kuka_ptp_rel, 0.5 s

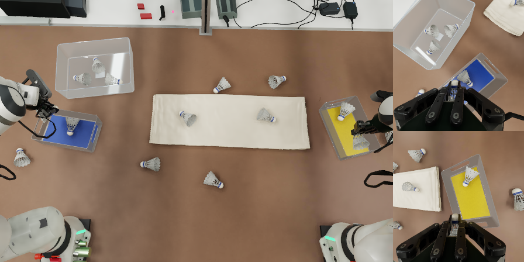R joints 26 -9 -42 -151 16 140 -27, 404 -591 143, 3 27 -96, 0 -96 -27, 19. L joints 21 -1 -8 -144 -26 149 86, 483 615 151, 16 -18 -97, -75 -66 -1, 21. Camera 11 14 1241, 33 2 -94, 2 -100 -1

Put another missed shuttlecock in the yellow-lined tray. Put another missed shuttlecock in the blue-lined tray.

R: PTP_REL {A1 -0.29, A2 5.38, A3 0.40, A4 1.04, A5 6.22, A6 1.18, A7 -5.87}
R: GRIP(0.3)
L: PTP_REL {A1 0.58, A2 4.37, A3 1.25, A4 -0.62, A5 -3.75, A6 3.92, A7 6.36}
L: GRIP(0.4)
